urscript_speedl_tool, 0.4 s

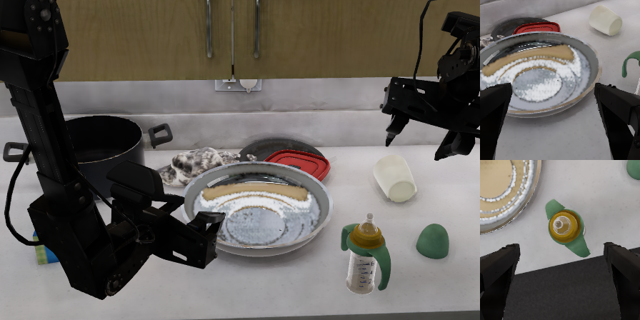R 251 359 674, -8 82 57, 96 22 -17, 65. L -59 436 623, 48 16 86, 87 6 -49, 65. Camera 670, 0 49 87, 100 0 0

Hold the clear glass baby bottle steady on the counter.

speedl(in_tool([-0.015, -0.011, 0.060, -0.13, -0.30, 0.11]), a=5) # right
rq_move(0) # right
speedl(in_tool([-0.065, 0.064, 0.063, -0.20, -0.07, 0.01]), a=5) # left
rq_move(0) # left
